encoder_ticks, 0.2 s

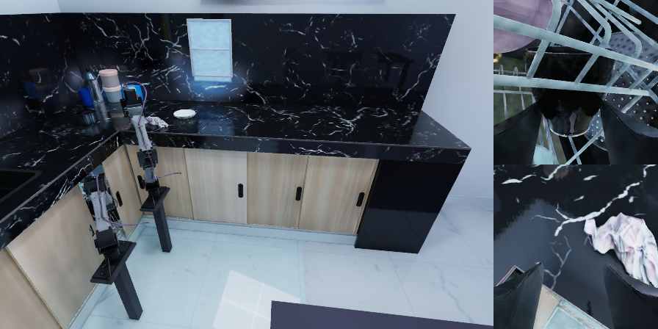R joints -56 57 109 -64 2 0, 114 -409 116, 53 -83 -20, -84 -54 0, 60. L joints -56 146 73 37 -72 117, 398 -54 -360, 93 32 -18, -37 80 -47, 59. Camera -712 956 649, 10 -85 -52, -99 -12 0
1414,2696,3288,1325,2069,2048,60,1410,3706,2882,2473,1228,3383,59

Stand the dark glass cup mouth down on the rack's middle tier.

1414,2696,3288,1326,2069,2048,60,1413,3696,2887,2417,1243,3374,19
